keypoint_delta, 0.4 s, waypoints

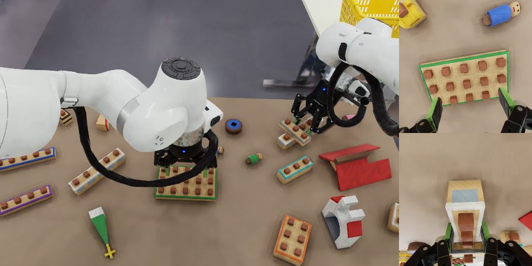R 297 757 611, -41 86 -29, 58 0 -81, 45. L -33 719 442, -1 100 -1, 100 1 -5, 88. Camera 778, 0 78 62, 100 0 0

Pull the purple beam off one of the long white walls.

R500501500503499496498499504 L500500500496500500505500500
